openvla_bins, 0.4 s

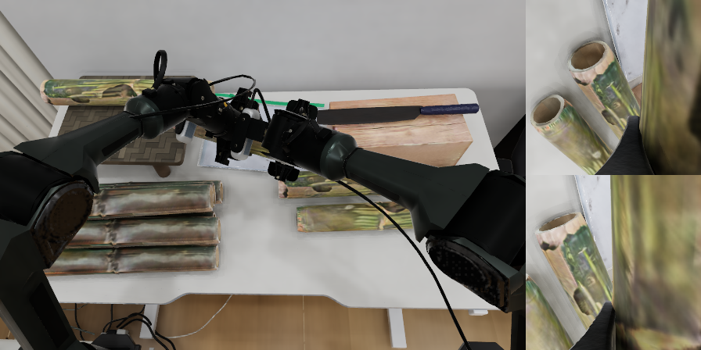R 59 -65 716, 13 -6 99, 28 -95 -10, 87. L -25 -79 749, 42 15 89, 31 -95 1, 63. Camera 855, -6 -48 -88

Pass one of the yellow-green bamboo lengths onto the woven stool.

142 131 83 122 126 121 235 110 119 136 128 124 123 116
